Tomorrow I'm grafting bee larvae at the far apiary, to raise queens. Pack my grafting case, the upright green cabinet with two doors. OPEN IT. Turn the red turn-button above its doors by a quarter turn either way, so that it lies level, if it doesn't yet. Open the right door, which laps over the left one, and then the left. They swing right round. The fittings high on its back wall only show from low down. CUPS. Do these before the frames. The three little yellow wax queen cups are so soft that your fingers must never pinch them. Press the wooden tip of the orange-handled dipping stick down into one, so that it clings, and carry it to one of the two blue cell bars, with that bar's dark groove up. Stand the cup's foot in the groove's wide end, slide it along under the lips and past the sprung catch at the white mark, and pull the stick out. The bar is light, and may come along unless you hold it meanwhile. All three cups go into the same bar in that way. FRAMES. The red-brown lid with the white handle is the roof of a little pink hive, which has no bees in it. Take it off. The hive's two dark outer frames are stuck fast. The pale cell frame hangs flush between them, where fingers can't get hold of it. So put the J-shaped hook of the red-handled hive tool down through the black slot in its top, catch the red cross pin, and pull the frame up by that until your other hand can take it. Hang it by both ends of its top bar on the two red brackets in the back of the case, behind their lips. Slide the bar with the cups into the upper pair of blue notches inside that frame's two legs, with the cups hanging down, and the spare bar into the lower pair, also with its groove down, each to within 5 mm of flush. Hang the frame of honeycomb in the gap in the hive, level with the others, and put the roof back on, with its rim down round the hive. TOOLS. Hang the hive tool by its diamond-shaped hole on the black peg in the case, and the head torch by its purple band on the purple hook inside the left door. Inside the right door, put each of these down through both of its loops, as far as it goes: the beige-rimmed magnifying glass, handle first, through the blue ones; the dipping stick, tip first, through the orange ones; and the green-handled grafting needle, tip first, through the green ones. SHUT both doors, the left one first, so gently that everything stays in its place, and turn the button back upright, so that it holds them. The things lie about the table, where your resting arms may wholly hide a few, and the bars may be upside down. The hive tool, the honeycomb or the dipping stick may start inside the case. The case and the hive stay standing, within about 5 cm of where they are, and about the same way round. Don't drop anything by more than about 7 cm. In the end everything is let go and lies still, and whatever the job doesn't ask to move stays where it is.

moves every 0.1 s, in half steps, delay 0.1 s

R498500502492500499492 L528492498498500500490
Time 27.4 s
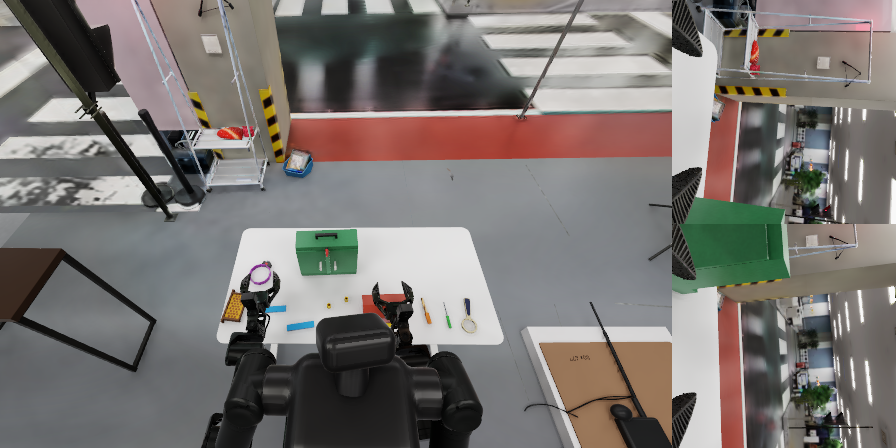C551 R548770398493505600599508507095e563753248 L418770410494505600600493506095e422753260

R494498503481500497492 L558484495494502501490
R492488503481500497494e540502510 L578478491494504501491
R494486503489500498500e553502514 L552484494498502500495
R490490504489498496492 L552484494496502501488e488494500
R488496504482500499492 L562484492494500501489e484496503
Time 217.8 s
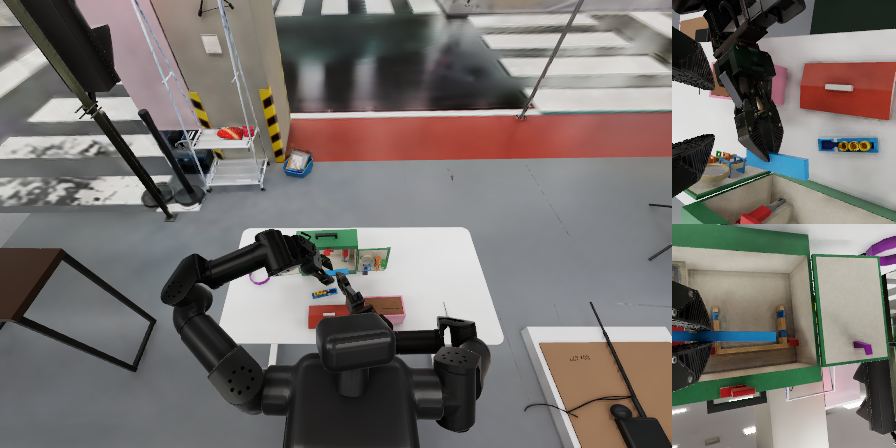C551 R495774405455502589507400506010e594740321 L494745385550586507486500599043e398687339

R453528548499500494492
R453530548499500494492
R459524549499502492492
R470520551499502494492
R478510550e461502510
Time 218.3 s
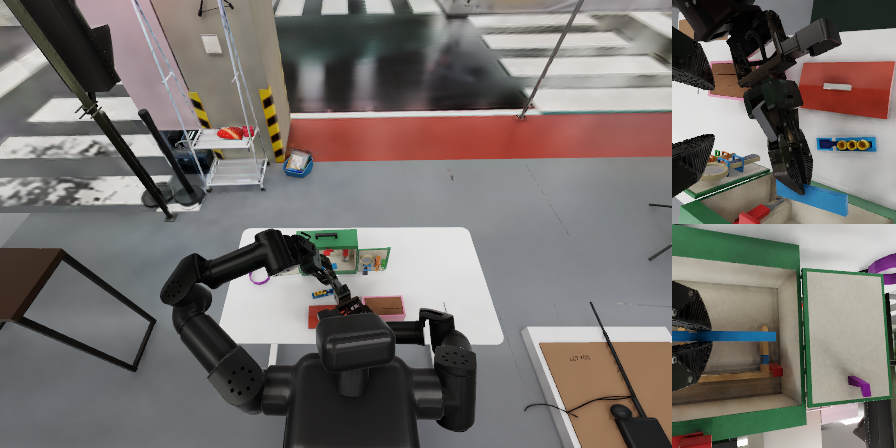C551 R483781416455507589501400508010e580741327 L494745385550586507486500599043e398686339

R488508549499502496492
R493506530
R496500525
R498498527
R501494528 Le500488498
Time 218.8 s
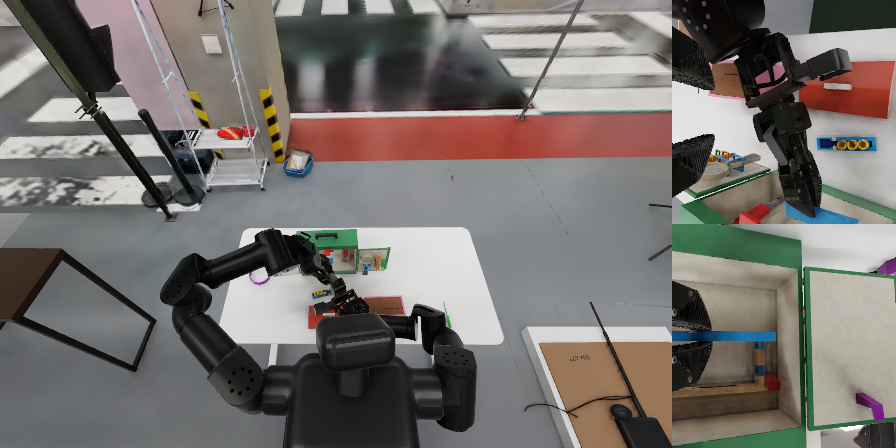C551 R480784424455508589499400508010e573741329 L494745385550586507485500599043e398686339

R500494524 Le500486498
R501496520
R501496518
R499496518
R499496518
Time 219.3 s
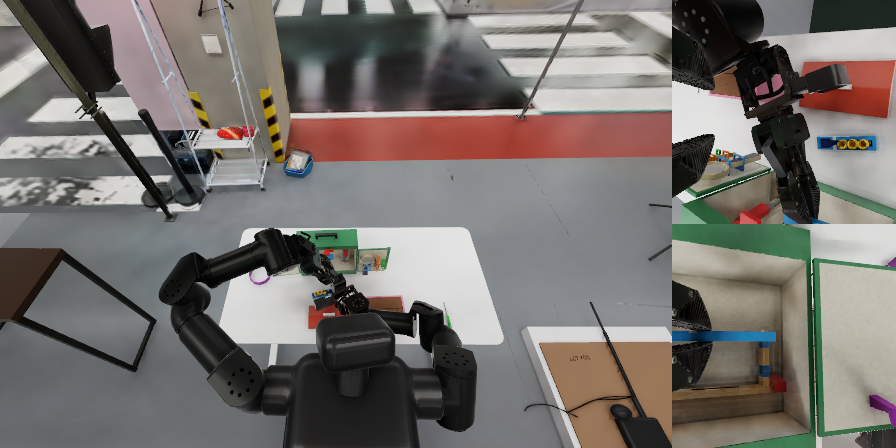C551 R480784429455508589499400508010e572740331 L494745386550586508485500599043e397684339

R500496514
R501496508
R499496504
R498496502
R498496502
R499496504
R498496502
hold
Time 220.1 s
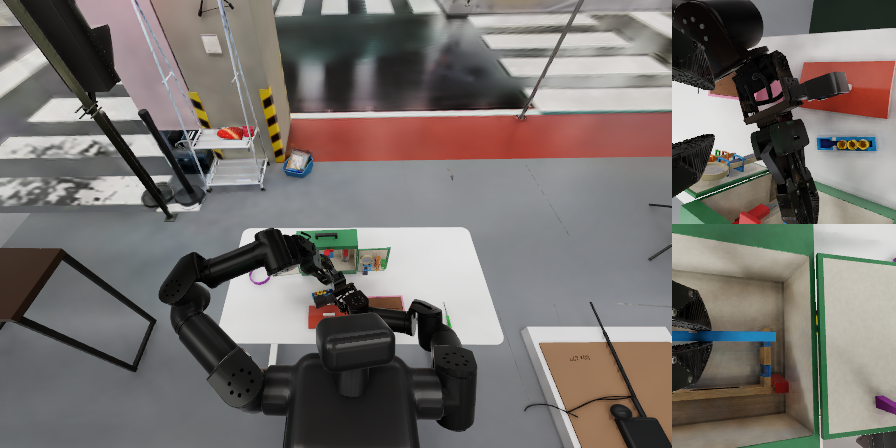C551 R480783431455508589499400508010e571739331 L494745385550586507485500599043e397684339

hold
hold
R499498504
R497496507
R499496506
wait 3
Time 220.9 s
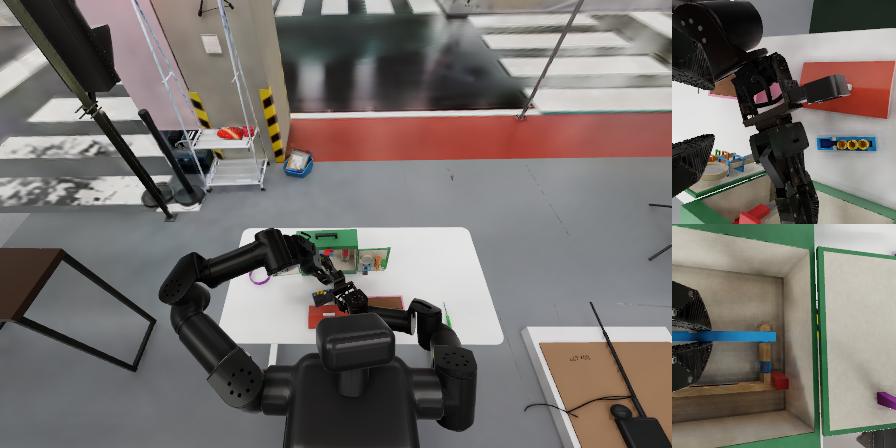C551 R479782432455508589499400508010e570739332 L494745385550586507485500599043e397684339

R500502500
R498502500500500502492
hold
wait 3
R498500502
R499500508
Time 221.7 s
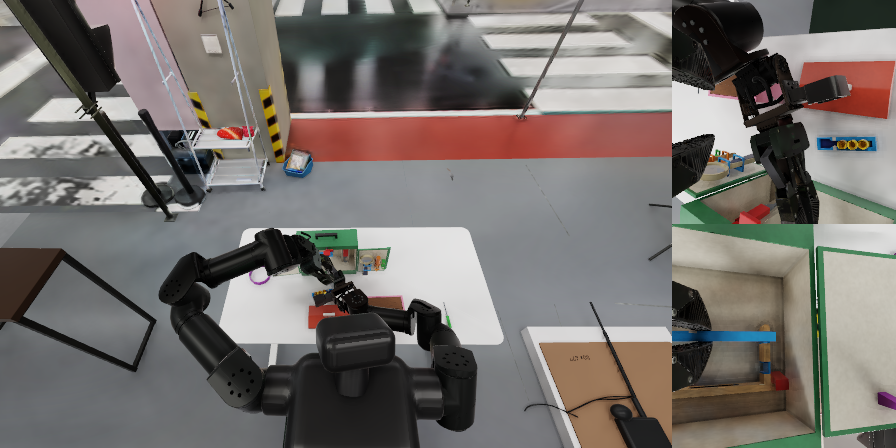C551 R479783432455507589500400508010e570739332 L494745385550586507485500599043e397684339

R500500514
R501498516
R504496514
R508496509
R507498507502502500492
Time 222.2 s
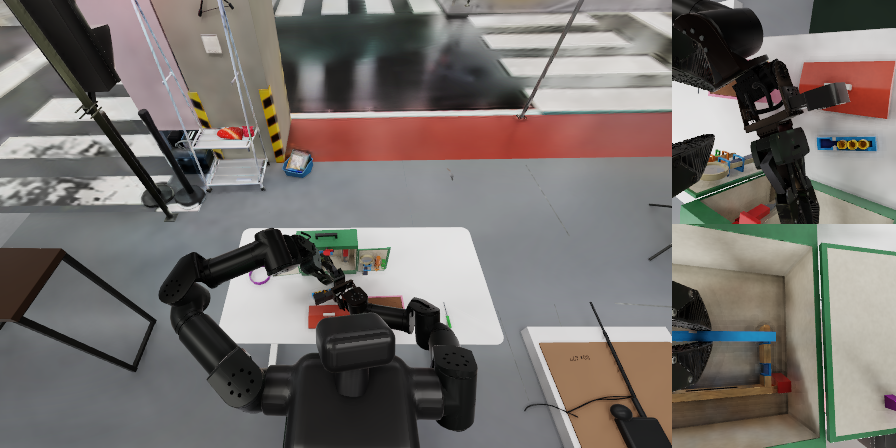C551 R479783434455507589500400508010e568739332 L494745385550586507485500599043e397684339

R507500507502506498492
R501500508502508500492
R497500507500506500492
R501502506500506500492
R501500508500506500492
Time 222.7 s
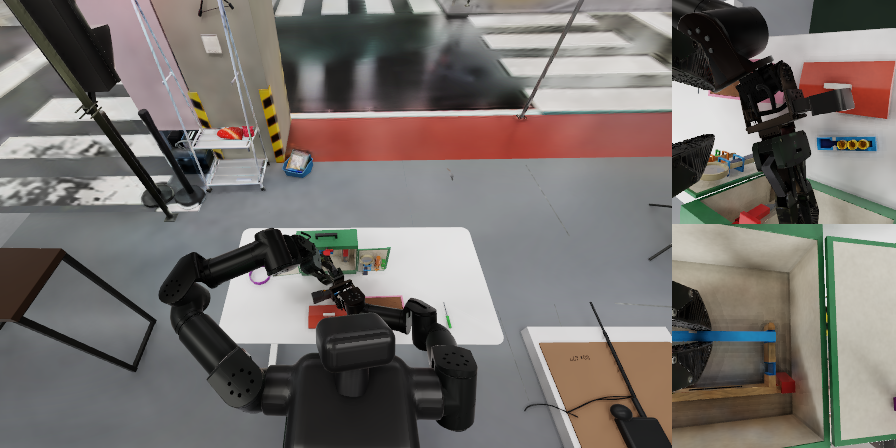C551 R479783436459506591500400507010e566739332 L494745385550586507485500599043e397684339

R499500506500506500492
R499500508502506500492
R499500504
hold
hold
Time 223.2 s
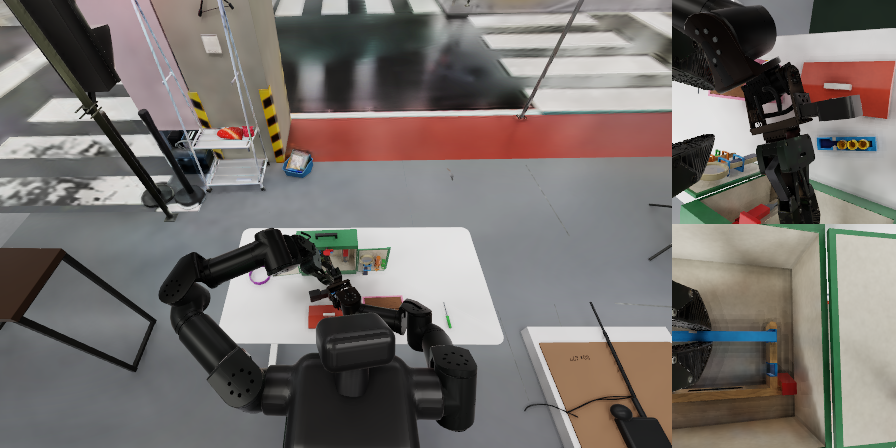C551 R479783437463506593500400506010e562740332 L494745385550586507485500599043e397684339

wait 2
R503500506500502500508
R502498512502506500500
R500498514
R498500511
R502502510
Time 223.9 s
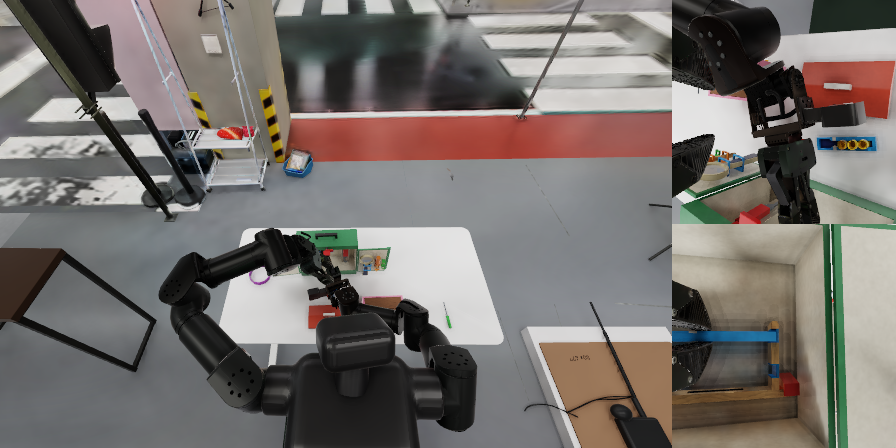C551 R479783439465505594500400506010e559740332 L494745385550586507485500599043e397684339

R500498510
R499496508
R500500500
hold
hold
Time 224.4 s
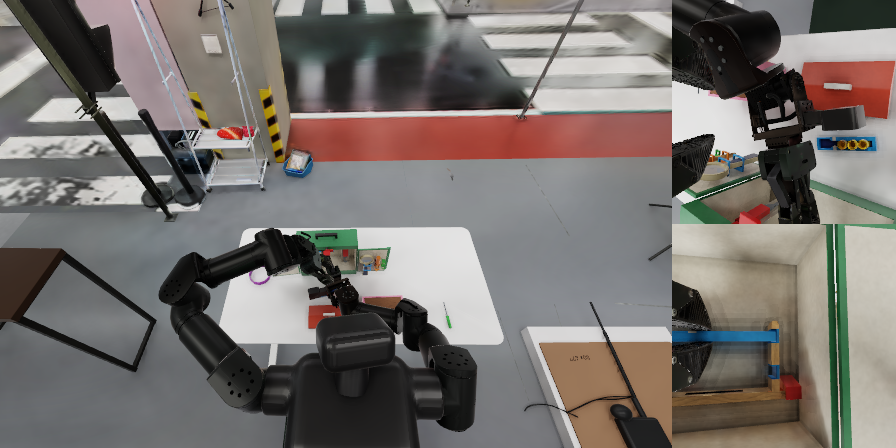C551 R479783440465505594500400505010e559740332 L494745385550586507485500599043e397684339

hold
R500502500500500500514
R500502500500500500512
R498502500500500500511
R498502500500500500506
hold
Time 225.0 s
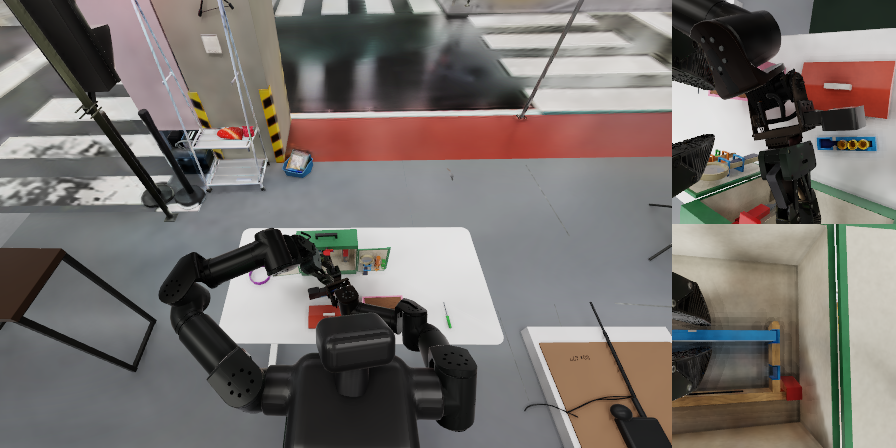C551 R479783440466505594500400505021e559740332 L494745385550586507485500599043e397684339

hold
hold
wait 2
R510498472
R520496446
R525500431497498505500
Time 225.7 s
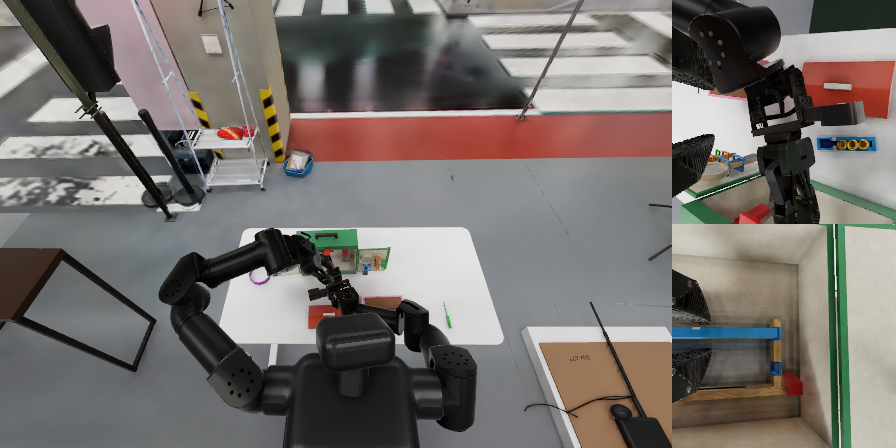C551 R481782437466504594500400505024e561741331 L494745385550586507485500599043e397684339

R525498429496498511500
R521496444496498511500
R523494452493498519500
R531486456491500530500
R537488455487502534500
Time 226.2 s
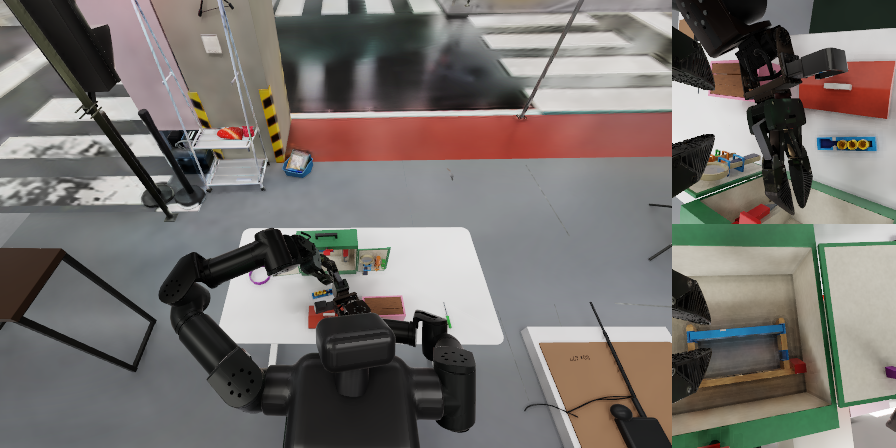C551 R487781422464504593513401509024e575744324 L494745385550586507485500599043e397684339

R535486456488500536500
R533486456488500538500
R538488457488500536500
R533486456488500536500
R538486457488500536500
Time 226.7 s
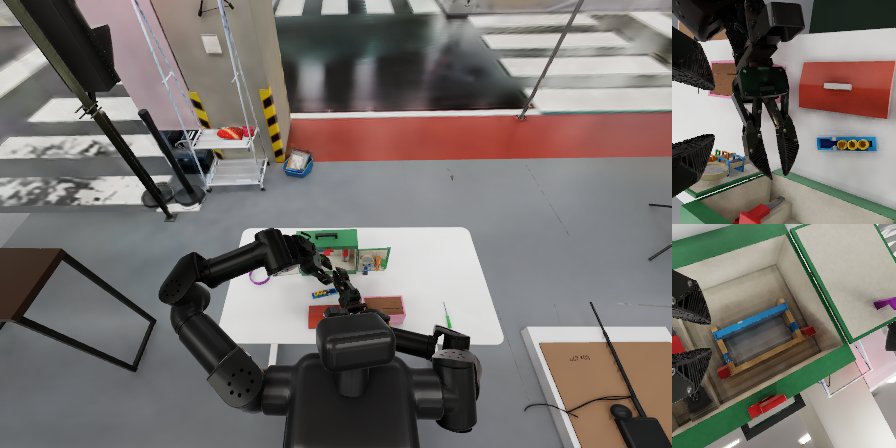C551 R495778411463503593544413520024e589747312 L494745385550586507485500599043e398684339

R535486456488500536505 L499516506499500506500
R538488457488500536505e539502443 L500534510498498511500
R534486458488500536505e535500444 L502542510496498513500
R538490457486502537500 L502544510496498513500
R536486458488500536500 L502546512498500512500
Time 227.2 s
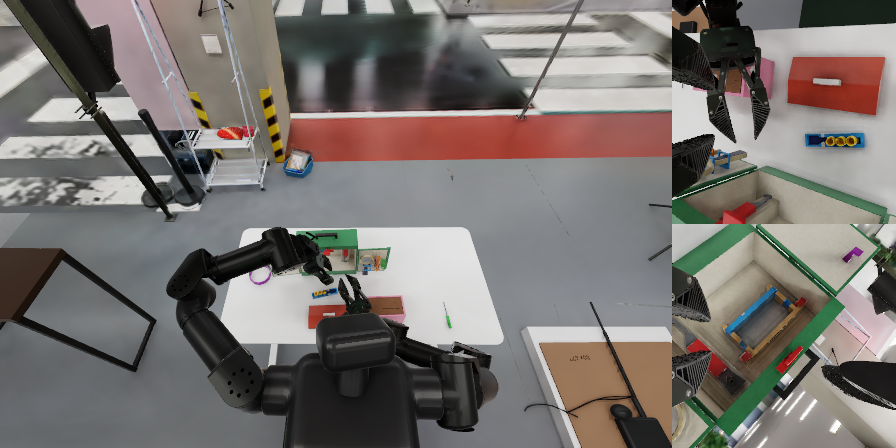C551 R503774400462500593571436529028e600747299 L493751388544590507484500599043e402684342

R535488456488500536500 L502546510498500511500
R538490457487500534500 L501546508496498511500e530496522
R533490456487500534500 L502546510496498513500e534492523
R536488458487500534500 L502542512498498514505
R533488456488500536500 L500542514498498512505
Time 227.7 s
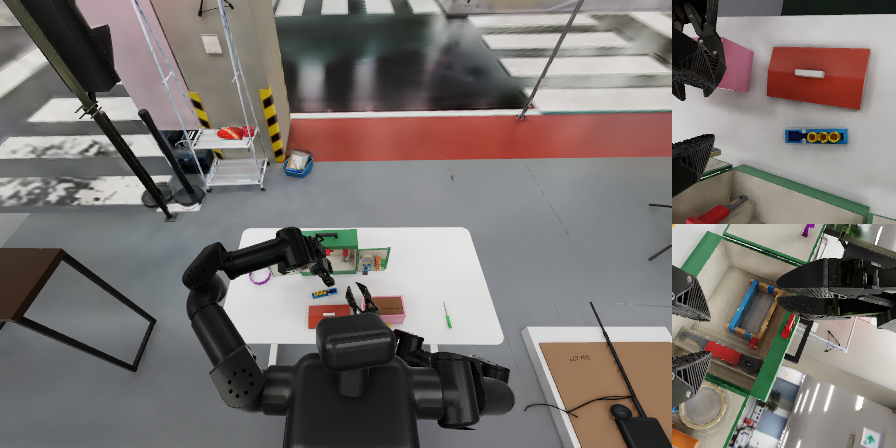C551 R512771389462498593587466535029e608744289 L493762391534594506482500598043e409685347

R535490456488500536500 L502544512496500513505
R533492454487500534500 L501546508496500513500
R533490456487500534505 L503546508496498513500
R533488456488500536505 L500546510496498513500
R533490456488498536505 L502546510496498513500e541496518
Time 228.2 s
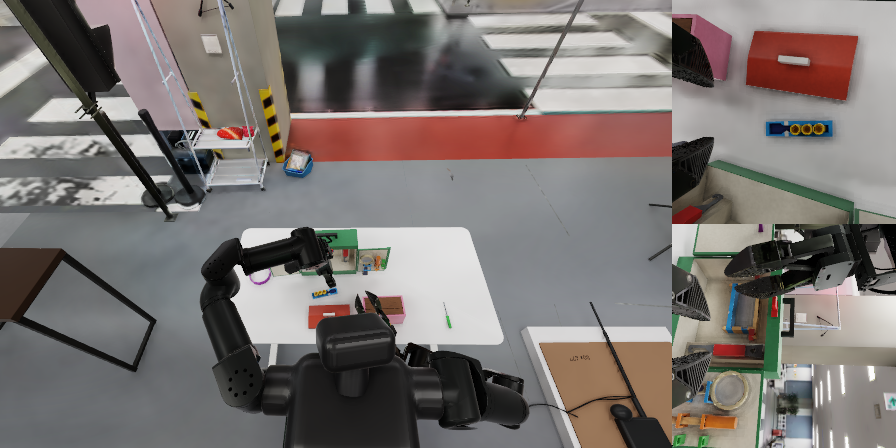C551 R520767378464495593593502536031e613739281 L493772395524597505480500598048e418686352

R531492454487498534500 L501546508496498513500e543494517
R531494452487500534500e510486462 L500542514498500512500
R531494452487498534500e510486462 L500542514498500512500
R533492454487500534500 L502544510498498512505
R533490456487500534500 L501546508496498513505
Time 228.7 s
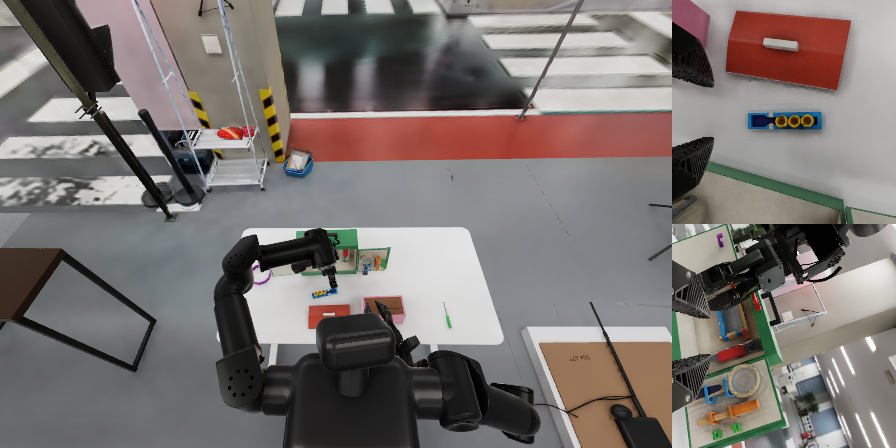C551 R529763367465493593586536535035e617736273 L493783399513599503478500598049e428687356

R515496469491498522500 L501530504497500509500
R514498473493498517500 L502526502499500506500
R518492473491498522500 L501526504499498506500
R517496469491498522500 L501530504497500509500e535500506
R507498481496500513500 L502518502e525494504
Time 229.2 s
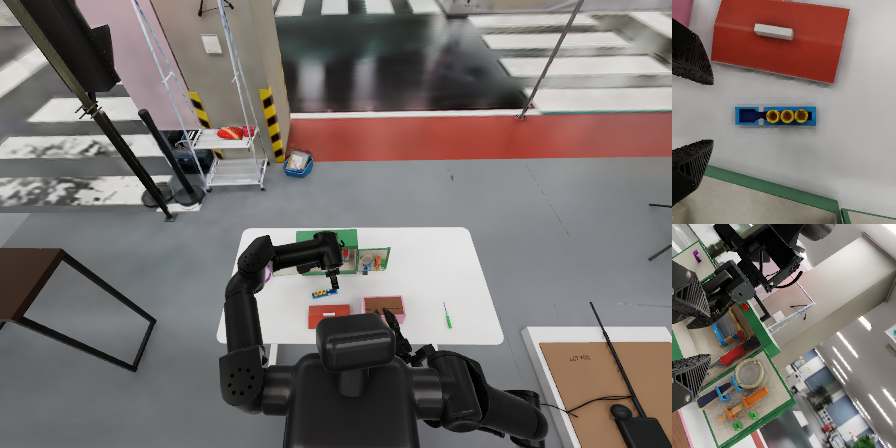C551 R535761360466493594576557531035e619733269 L493790400506600501477500597053e436690358

R506500485495500509500 L501512504499500504500
R508496485496498511500 L501512504
R507496483496498511500 L502514502499500504500
R508498485496500511500 L502514498
R506498485498500511500 L502514500499500504500
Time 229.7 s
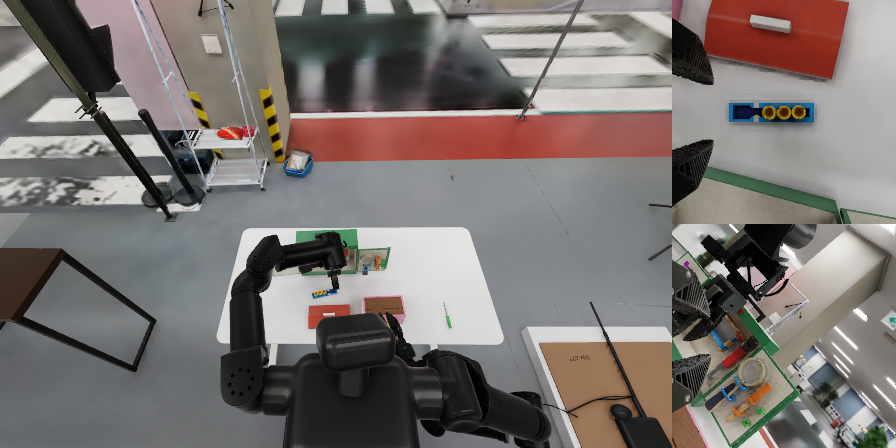C551 R537760356467493594569566529035e620731268 L493793402503600501477500597053e441690358

R506498485497498509500 L500516500
R506498487495498509500 L502514500499500504500
R503498491 L502510498
R499500494 L503504495
L501504496
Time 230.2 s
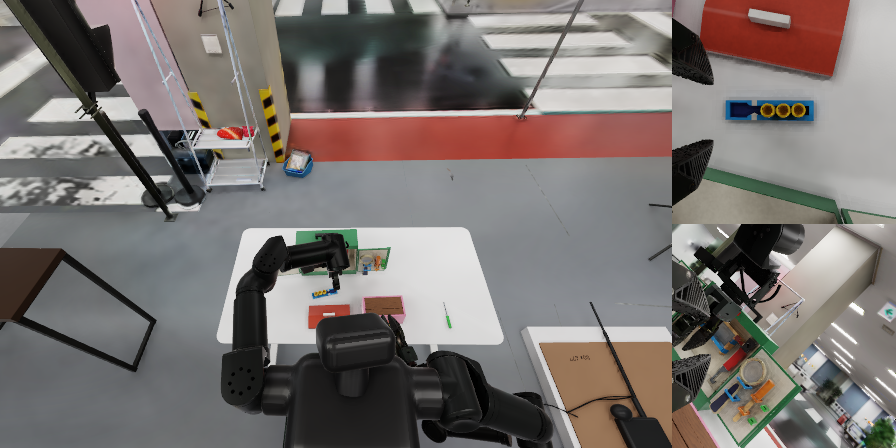C551 R539760354468493594565571528035e620730267 L493795403500600500476500597053e444691358

L501502496
L501502496
L502502498
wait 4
L500528498500500500491
L500552498500500500491
L499554496500500500493
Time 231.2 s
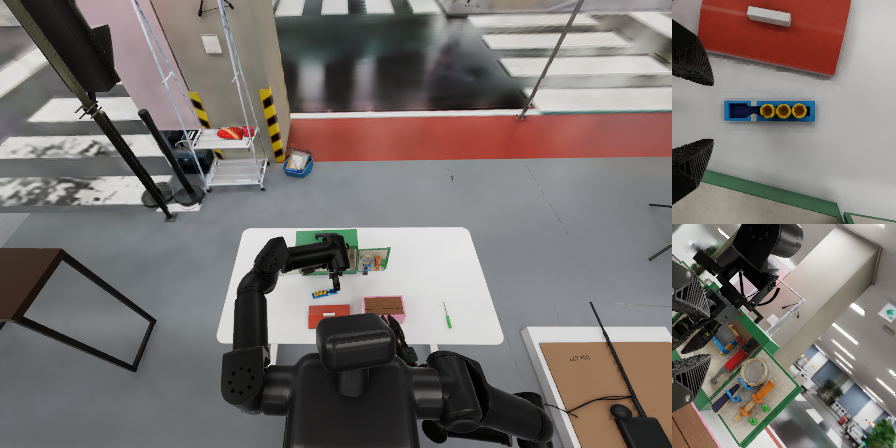C551 R539760353467493594565571528035e620730267 L493799402500600500476500597049e445693358

L500544498500500500492
L500536500500500500494
L500530498
L500524500
L500514502
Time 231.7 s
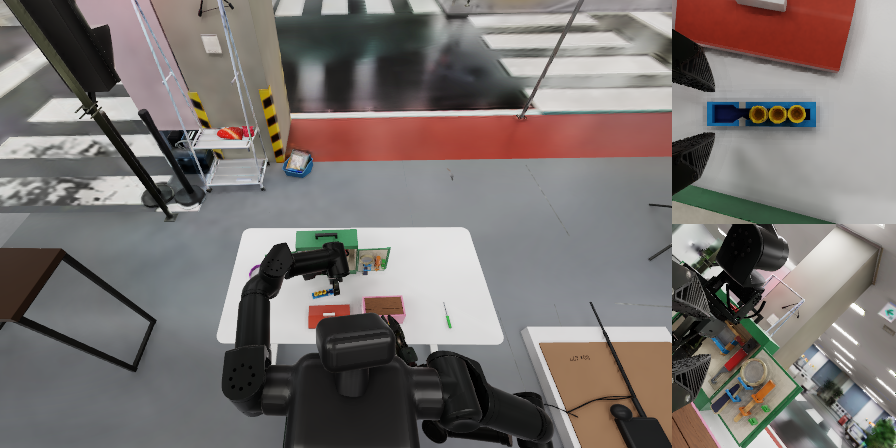C551 R539760353467493594565571528035e620730267 L493809402500600500477500597040e447699357

L500512500
L500512502
L500516502e499522496
L500516500e497522494
L503516493
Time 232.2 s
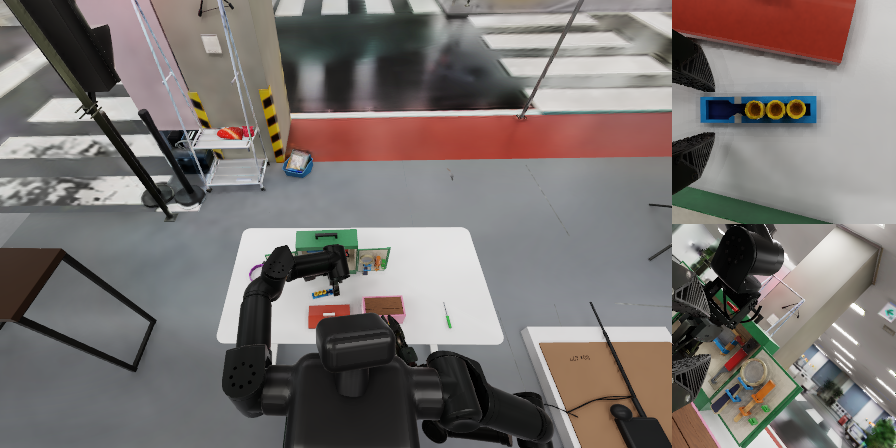C551 R539760353467493594565571528035e620730267 L493812402500600501477499597040e448702357

L498510500
L498504502500500500460
L500500502500500500460
L500500502500500500470
L500500502500500500475
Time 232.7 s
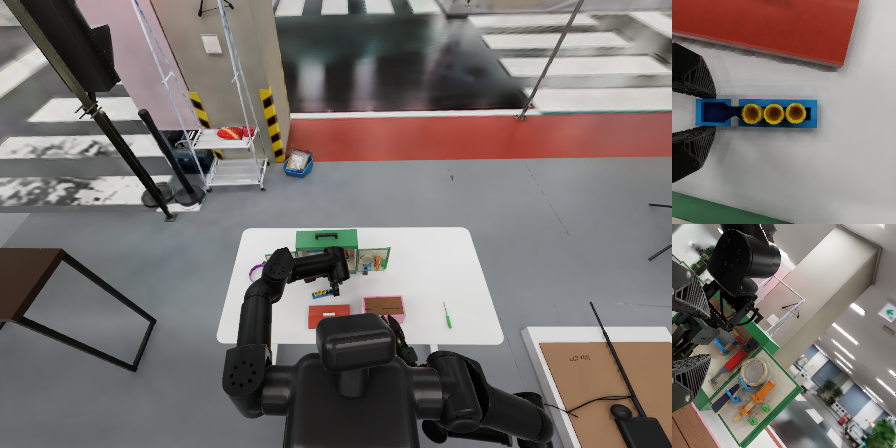C551 R539760353467493594565571528035e620730267 L493814402500600500477500597025e448704357

L500498502500500500475
L500498502500500500475
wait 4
R500500502 L504470497502500498490
R499498504 L506440497501498496490
R499498504 L508434501
R499498506 L521440493502490488490
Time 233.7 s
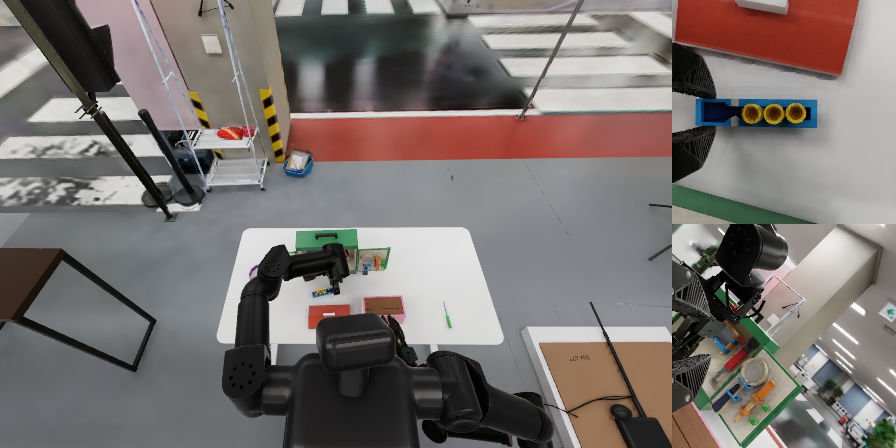C551 R538760353467493594565571528035e620730267 L494807401501600500476500597025e445701357

R499498506 L535442480501484480490
R497498507 L526458484499488484490
R497498507 L529462481499488484490
R499496506 L538456472500482478490
R499496506 L531464479499486482490
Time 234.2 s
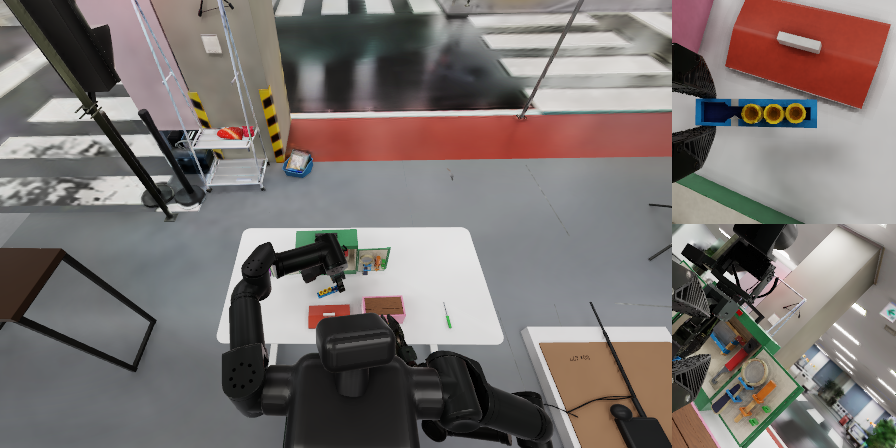C551 R538760354467493594565571528035e620730267 L501794397515599502465503594025e437699357

R499496508 L531464479499486482490e468496493
R499498508 L540456473500482478490e460496492
R499498506 L522462488501488484490
R497496507 L526464484501488484490
R497496509 L538456474500482478490
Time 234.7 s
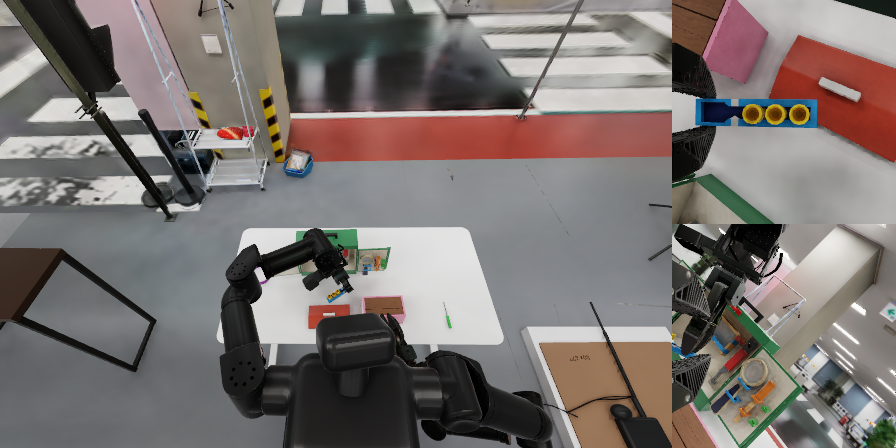C551 R538760355467493594565571528035e620731268 L509785392530595506454509588025e428701354

R499496508 L529464479499486482490
R499498506 L525466482499486484490e468502487
R497496507 L539456476500482478490e461506484
R497496507 L523468480501488484490
R499496508 L523468478501488484490
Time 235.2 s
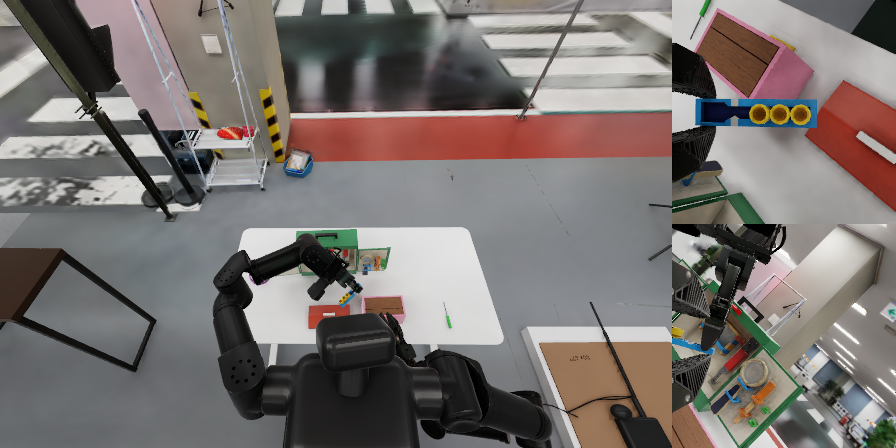C551 R537760356467493594565571528035e620731268 L519774387545588512444518581025e421704351

R499498508 L536454474501482480490
R497496507 L526466475499488484490
R497496507 L525470478499490484490
R497496507 L527464479499486482490
R499496508 L528464475499486484490
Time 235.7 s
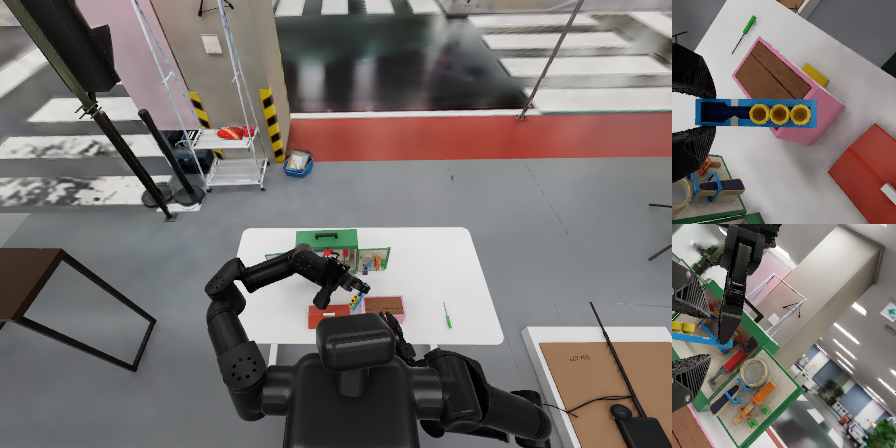C551 R537760357467493594565571528035e620731268 L526764383556580519437526573025e415708347

R499496506 L514482484501492492490
R499496504 L512486486501496492490
R499496504 L513484490501494492490
R499496504 L512484488499494492490
R499498504 L510486488499494492490
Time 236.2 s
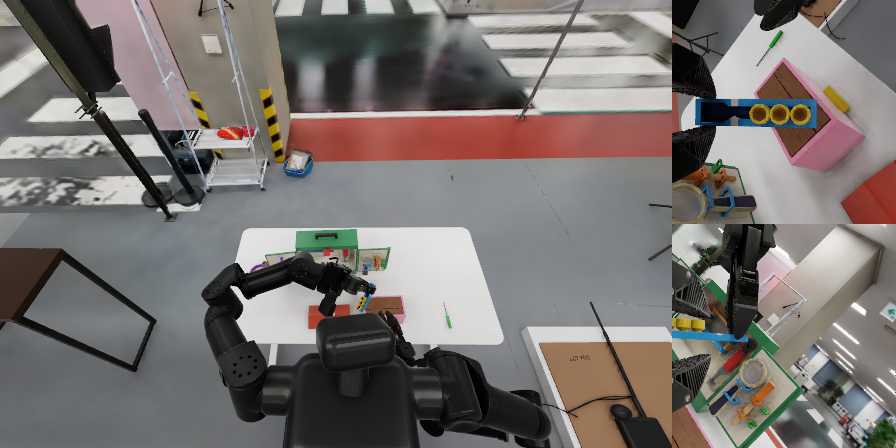C551 R537760357467493594565571528035e620731269 L531759380562575524435532569025e412711345

L507488491499494494490
L507490491499496496490
R500500502 L509490491501496496490
L509490491501496494490
L505494491
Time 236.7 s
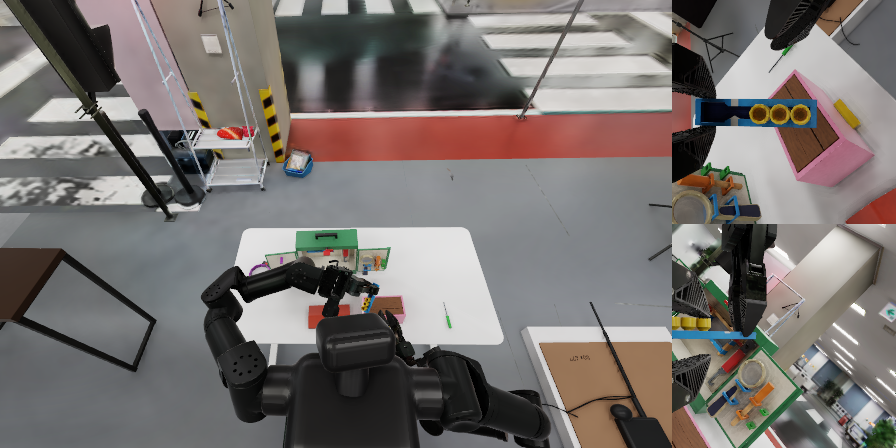C551 R537759358467493594565571528035e620732269 L533756378564571527433535566025e412713343

L499498496
L500498498
hold
hold
R492496524502500498490
R484494541502500498490
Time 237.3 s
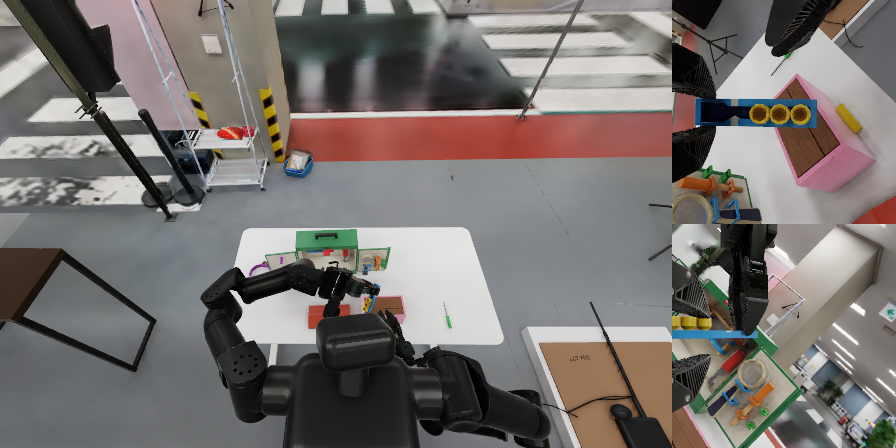C551 R537760358467493594565571528034e620732269 L534755378565571528433536566025e411713343

R485486545502502500492
R487490534
R490492524
R493496519
R493498517
